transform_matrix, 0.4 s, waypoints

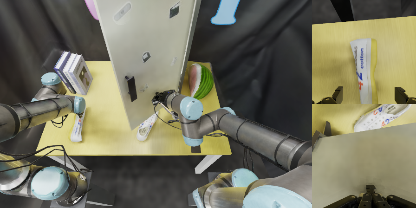R 408 -36 345, 66 39 -65, -51 86 0, 0. L 392 469 134, -10 2 -99, 9 100 1, 87. Camera -97 -23 1053, 54 0 -84, 1 -100 1
right matrix: -0.557 -0.508 0.657 0.408 -0.328 0.861 0.388 -0.036 -0.763 0.001 -0.646 0.345; gripper: 0.000
left matrix: -0.991 0.087 -0.101 0.392 0.085 0.996 0.022 0.469 0.103 0.014 -0.995 0.134; gripper: 0.087

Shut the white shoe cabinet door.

right matrix: -0.597 -0.382 0.705 0.437 -0.246 0.924 0.292 -0.010 -0.763 0.000 -0.646 0.346
left matrix: -0.991 0.088 -0.101 0.392 0.087 0.996 0.022 0.469 0.102 0.013 -0.995 0.134; gripper: 0.088
